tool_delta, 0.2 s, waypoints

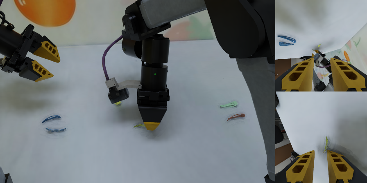R 30 507 345, -6 83 -56, 2 56 83, 26. L -199 434 451, 73 69 0, 24 -25 94, 35. Camera 530, 0 76 65, 100 0 0

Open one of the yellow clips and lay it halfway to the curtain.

R508499474473535490510 L500500500500500500501
